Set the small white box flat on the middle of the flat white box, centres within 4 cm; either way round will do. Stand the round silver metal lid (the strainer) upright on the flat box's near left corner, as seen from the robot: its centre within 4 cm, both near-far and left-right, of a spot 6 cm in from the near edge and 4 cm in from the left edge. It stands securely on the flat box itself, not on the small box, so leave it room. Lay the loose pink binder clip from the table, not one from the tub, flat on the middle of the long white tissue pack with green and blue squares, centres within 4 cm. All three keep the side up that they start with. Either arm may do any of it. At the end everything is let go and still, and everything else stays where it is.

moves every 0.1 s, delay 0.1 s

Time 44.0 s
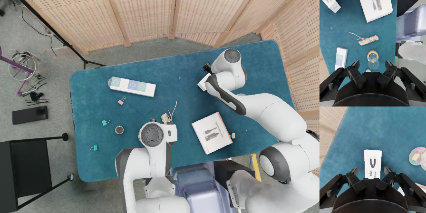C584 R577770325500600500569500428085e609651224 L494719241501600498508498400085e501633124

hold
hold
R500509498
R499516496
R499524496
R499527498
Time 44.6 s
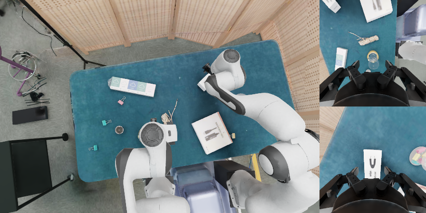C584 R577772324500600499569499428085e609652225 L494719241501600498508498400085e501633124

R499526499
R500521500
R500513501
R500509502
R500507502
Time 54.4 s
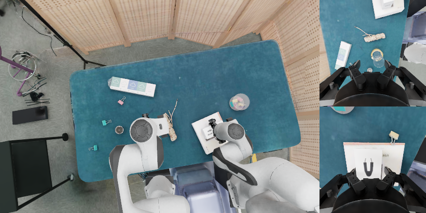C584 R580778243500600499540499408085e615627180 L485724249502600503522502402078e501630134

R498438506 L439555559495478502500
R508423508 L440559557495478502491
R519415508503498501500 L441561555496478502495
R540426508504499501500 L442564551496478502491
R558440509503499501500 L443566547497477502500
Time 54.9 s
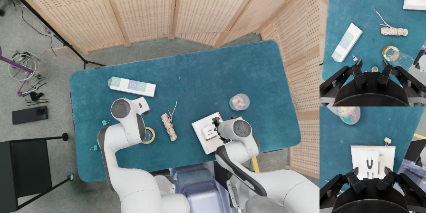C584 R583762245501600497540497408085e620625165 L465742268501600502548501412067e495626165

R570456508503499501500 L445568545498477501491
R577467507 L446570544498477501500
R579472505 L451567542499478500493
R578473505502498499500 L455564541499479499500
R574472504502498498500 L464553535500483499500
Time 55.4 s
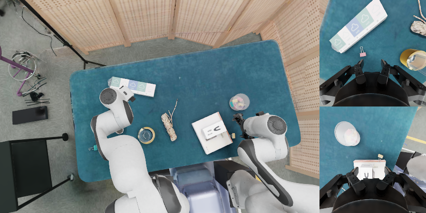C584 R607749248499600498539499408085e626627148 L446765281499600500570501429056e486634193

R571472504502498498500 L471542530500486499500
R558474504502498498500 L481527521500491499500
R547475505502498498500 L489514514500494499500
R530479504502498498500 L495507510501496500500
R517483503501497497500 L498503506501497499500
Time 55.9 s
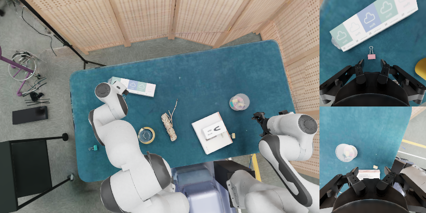C584 R629744249498600499538500408085e627628143 L437777289499600499578500437055e481643207

R510485501501497497500 L499503504501497499500
R508486501501497497500 L499504503
R507487501501498497500 L499504503
R507487501501498497500 L499504503
R507487501501498497500 L499504503
R507487501501498497500 L499504503
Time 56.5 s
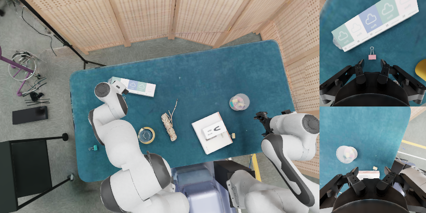C584 R631743250498600499539500408085e627629142 L437777289500600500579500438055e481643207

R507487501501498497500 L498504503
R506487501 L498504502
R503490500 L498504502
R500494500 L499503501
R499498499 L499502501
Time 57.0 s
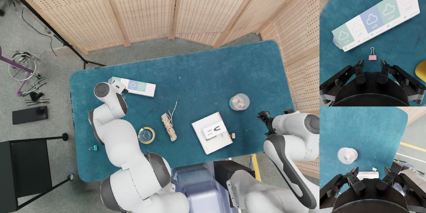C584 R633740250500600500540500409085e627629141 L437777290500600500580500439055e481643207

L499502501
L499501501
R498501499 L499501501
R498501499 L499501501
R498501500 L499502501
L499502501
L500502501
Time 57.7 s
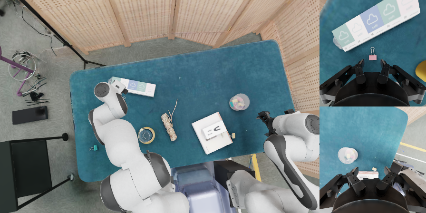C584 R633740250500600500541500409085e628629140 L437777290500600500580500440055e481643207

hold
hold
hold
hold
hold
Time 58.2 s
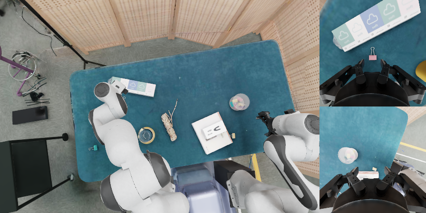C584 R632740250500600500541500409085e628629140 L437777290500600500580500440055e481643208

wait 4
L500508499500499500500
L500515498500497500500
L500520498500496500500
L500517498
L501515498
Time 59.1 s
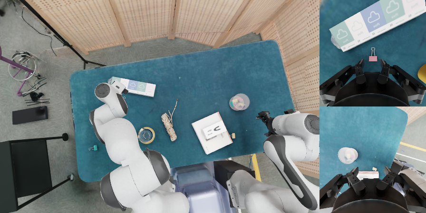C584 R632740250500600500540500409085e628629140 L437781290500600500581500442055e480645209

L501511499
L501509500
L501508500
L501509500
L501509501
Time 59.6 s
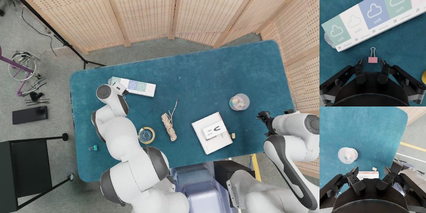C584 R632740250500600500540500409085e628629140 L437786289500600500582500443055e479647212

L502508501
L502506501
L502503501
L502501502
L502499502
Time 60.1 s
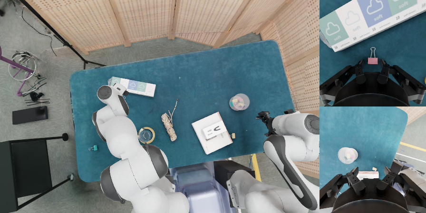C584 R632740250500600500540500409085e628629140 L436788289500600500582500443055e479648213

L502499502500501500460
L503499501500501500460
L503500501500501500460
L503500501500501500463
L503501499499501500471
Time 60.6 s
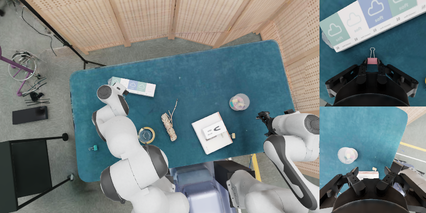C584 R632740250500600500540500409085e628629140 L436788290499600500582500443030e479648213

L503501499499501500471
L503501499499501500471
L503501499
L503501499
L503501499
L502501499
L502501498
L501501498
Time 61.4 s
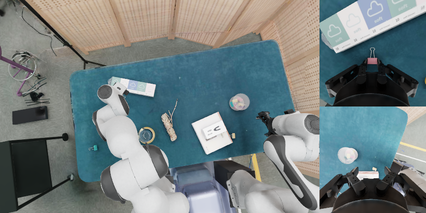C584 R632740250500600500540500409085e628629140 L437788290500600500582500443030e479648213

L501501498
L501501498
L501501498
L501501498
L501501498
L501501498
L501501498
L501501498
L501501498
L501501498
L500491498
L500481498
L503462502
L504443507
L511442519
L516447527
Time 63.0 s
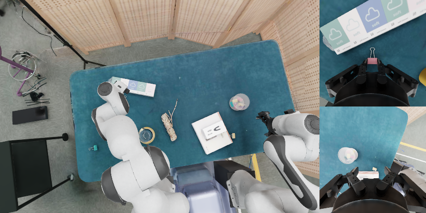C584 R632740250500600500540500409085e628629140 L439783291501600497581498442030e480647212

L519460530
L522476533
L522486536
L520491537
L512495531
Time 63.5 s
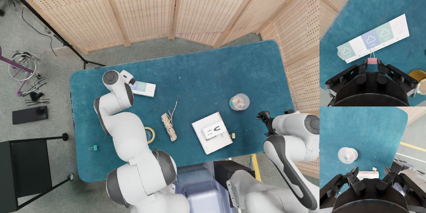C584 R632740250500600500540500409085e628629140 L449772302500600498581499442030e485645211

L507504527
L503510523
L502512520
L501510519
L499504516
